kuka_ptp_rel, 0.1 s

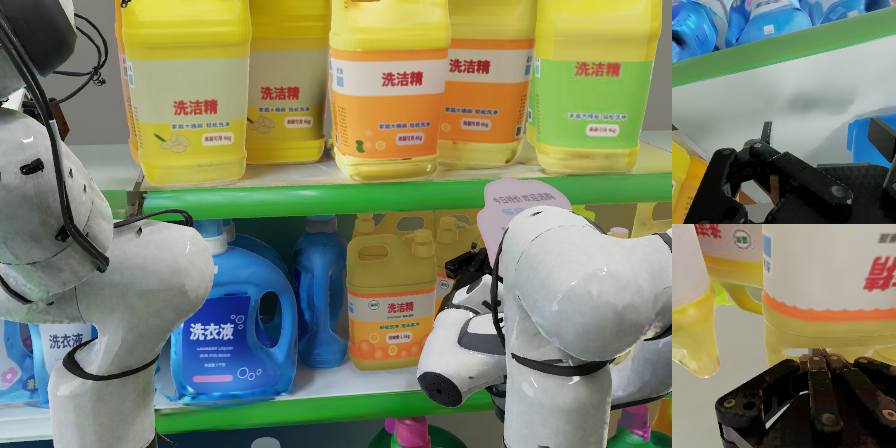R joints 92 -92 -129 -151 125 84 100, 539 -263 200, 88 -33 33, 36 93 -4, 0. L joints 1 -53 30 -152 15 127 20, 351 452 385, 45 0 -89, 4 100 2, 87. Camera -826 -28 638, 96 2 -28, 2 -100 0

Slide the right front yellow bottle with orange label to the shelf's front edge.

R: PTP_REL {A1 1.64, A2 1.69, A3 0.14, A4 0.02, A5 1.44, A6 -1.80, A7 1.11}
R: GRIP(18.0)
